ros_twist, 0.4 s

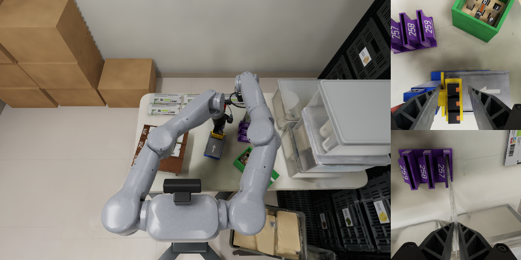R 590 -375 218, 8 -39 -92, 97 -17 16, 3. L 469 -186 182, -8 -28 -96, -95 32 -2, 35. Camera -91 -32 1212, 48 -1 -88, -1 -100 1

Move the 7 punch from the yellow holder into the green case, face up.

right_twist: {linear: {x: 0.000, y: 0.002, z: -0.047}, angular: {x: 0.00, y: 0.00, z: 0.00}}
right_gripper: {position: 0.001}
left_twist: {linear: {x: 0.000, y: 0.000, z: 0.000}, angular: {x: 0.00, y: 0.00, z: 0.00}}
left_gripper: {position: 0.034}
